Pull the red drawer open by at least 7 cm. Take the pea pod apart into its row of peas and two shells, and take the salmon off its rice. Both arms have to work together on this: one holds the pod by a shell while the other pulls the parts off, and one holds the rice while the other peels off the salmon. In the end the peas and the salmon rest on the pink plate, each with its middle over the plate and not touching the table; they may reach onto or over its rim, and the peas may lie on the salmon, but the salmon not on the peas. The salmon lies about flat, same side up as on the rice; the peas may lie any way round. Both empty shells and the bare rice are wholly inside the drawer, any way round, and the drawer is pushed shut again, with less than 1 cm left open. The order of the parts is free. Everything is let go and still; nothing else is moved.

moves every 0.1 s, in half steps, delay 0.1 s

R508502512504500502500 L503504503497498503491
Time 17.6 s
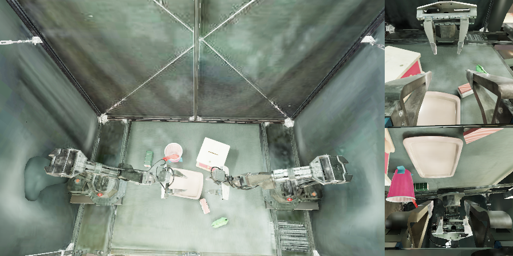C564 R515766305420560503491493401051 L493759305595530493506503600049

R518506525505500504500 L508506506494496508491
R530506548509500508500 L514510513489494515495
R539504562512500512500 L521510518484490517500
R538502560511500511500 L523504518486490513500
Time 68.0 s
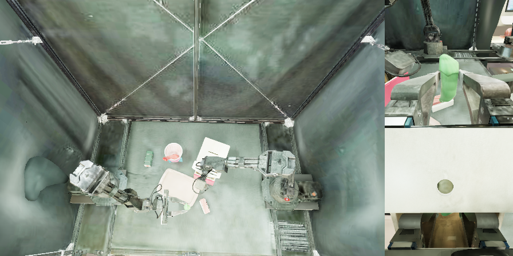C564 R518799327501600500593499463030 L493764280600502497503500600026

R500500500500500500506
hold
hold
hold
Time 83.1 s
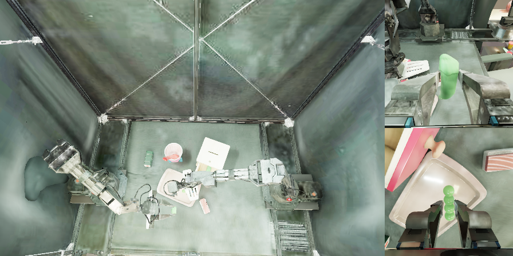C564 R493795305485599496526500403017 L480750275594533496504500600025

R509534504
R509530504
R507526503
R507524503
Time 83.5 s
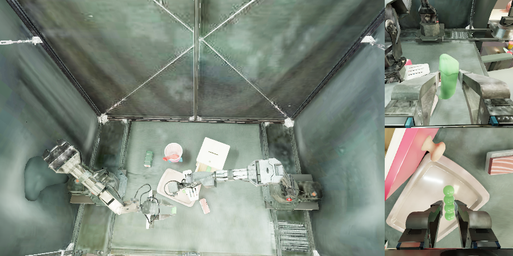C564 R494799305485599496526500403017 L480750275594533496504500600025

R508526501
R509524504
R504518502
R497512501500500500490
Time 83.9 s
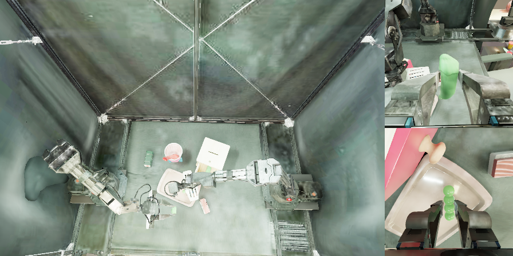C564 R494802305485599496526500403017 L480750275594533496504500600025

R497506501
hold
hold
hold
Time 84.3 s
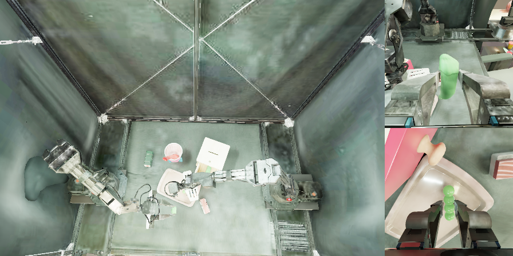C564 R493802305485599496525500403017 L480750275594533496504500600025

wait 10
R500500500500500500514
R500500500500500500512
R500500500500500500508
hold
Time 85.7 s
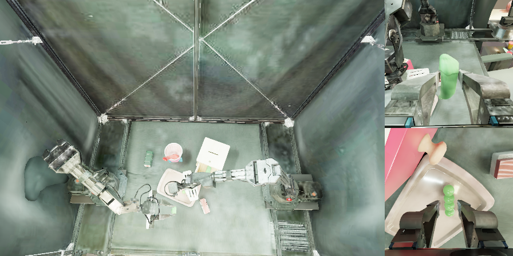C564 R493802305485599496525500403027 L480750275594533496504500600025

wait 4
R500498500
R500494500
R500478500
R498460499
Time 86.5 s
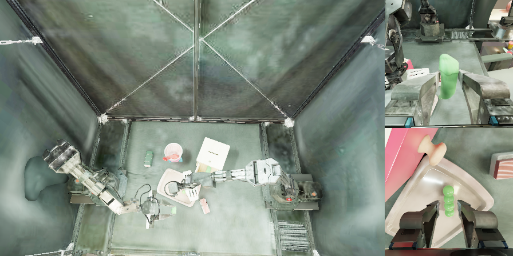C564 R494802305487599496526499403027 L480750275594533496504500600025

R499442497499500506518
R498426495499502513518
R501430487496504524510
R511444481493506532500
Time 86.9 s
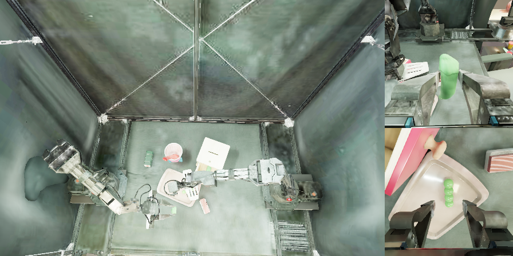C564 R493793305480598495525500403044 L480750275594533496504500600025

R515460474492508538500
R516466468491510542500
R517468466490510544500
R518470462492510544500
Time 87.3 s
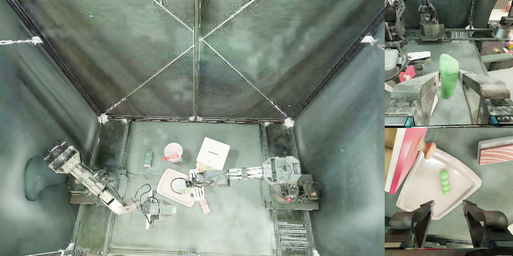C564 R496787301454588493517501402044 L480750275594533496504500600025

R519470460492510544500
R519472460492508544500
R519472460492508544500
R519472460493508543500
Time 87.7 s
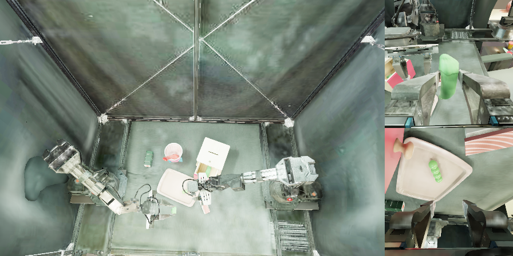C564 R498782297434575493511501401045 L480750275594533496504500600025

R521474461494508543500
R524474460494508543500 L502500501503498499490
R524472460494506543500 L514506504503496493490
R525474461496506544500 L528512506506494487490
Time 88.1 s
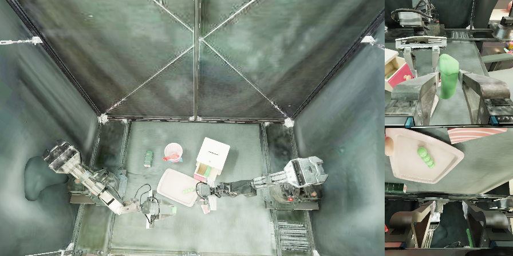C564 R500776290414551496505501400045 L482750275595531498502500600025

R527474462496506544500 L547522512510494476490
R527476462498504540500 L559528519511494470490
R521486472499502528500 L544522514510498476490
R519496476499502522500 L538522512506502481490
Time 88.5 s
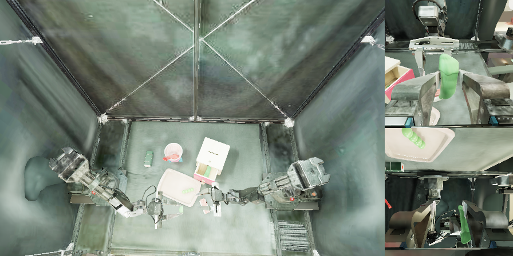C564 R503770286404529499501501400045 L491754277599516502499497600025

R518500477500502520500 L535520511502504481490
R519502476500502520500 L534522512501504483490
R517504477500500515500 L528516512502504486490
R518506479502500516500 L519512506501504487490
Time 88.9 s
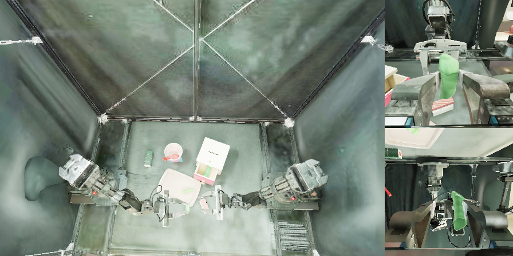C564 R504767283401517501499501400045 L496757278600507500500498600025

R517506481503500514500 L515506504498504488490
R518506479503500514500 L514500504498502490490
R517506481502500512500 L513502506499502493490
R516508483501500509500 L509500504498502495490
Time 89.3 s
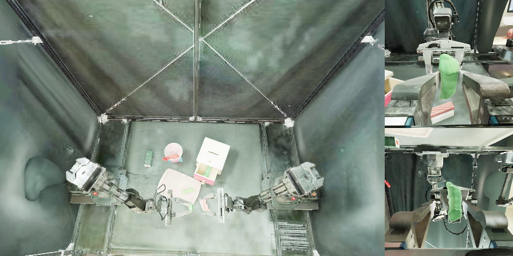C564 R505765281400506503497502400045 L499759279600502498503498600025

R516510483502498510500 L504498506
R516510483502498510500 L501496503
R513510486502498505500 L501496503
R512514488 L498496504
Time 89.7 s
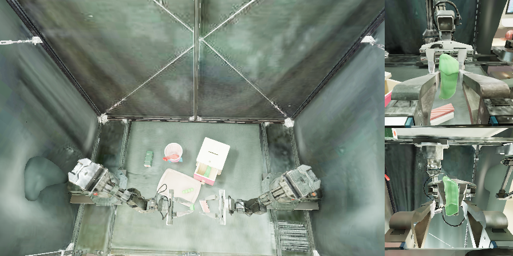C564 R506763280400498504496503400045 L500759279600501497503499600025

R510518491 L498496504
R509518493 L498496504
R509516493
R509518493
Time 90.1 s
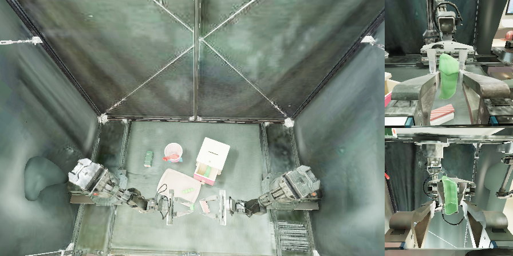C564 R507764280400499504496503400045 L500759279600501497503499600025

R508514492
R504508495
R501504498
hold
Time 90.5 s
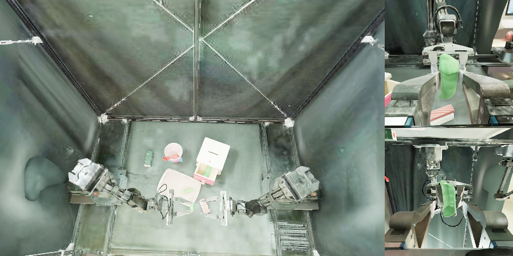C564 R508766279400500503497503400045 L500758279600501497503499600025

hold
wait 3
R493498501502500496500
R483492499502500494500
R472488503503502493500
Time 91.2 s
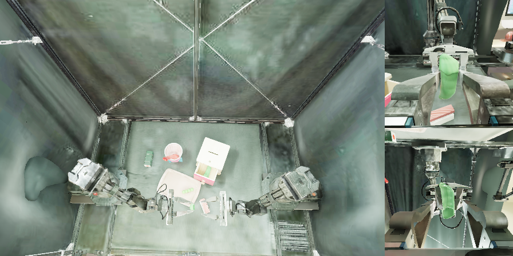C564 R507768278400504502498504400045 L500758279600501497503499600025

R467478506500502496500
R468476508499502497500
R475476507
R478476506
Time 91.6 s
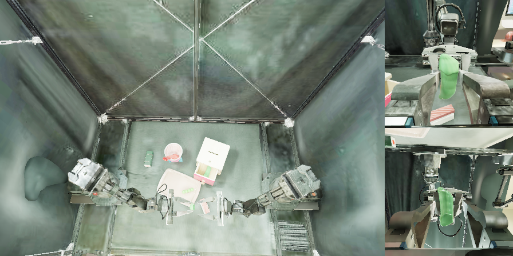C564 R504768278400509502498505400045 L500758279600501497503499600025

R479478504501502503500
R476480505
R479482504
R480484507
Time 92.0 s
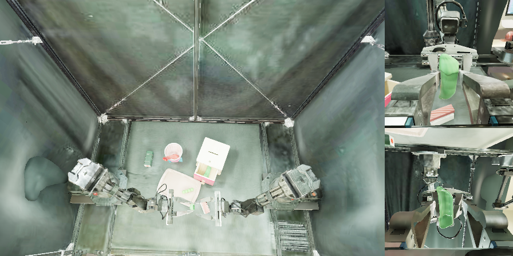C564 R501766278400509502498505400045 L500758279600501497503499600025

R482490506
R485490504
R489490504
R491490505
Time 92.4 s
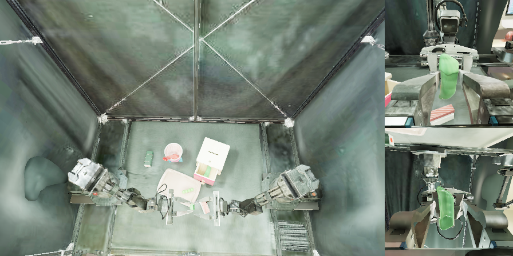C564 R500766278400509502498506400045 L500758279600501497503499600025

R491490505
R491490505
R494492504
R495496502
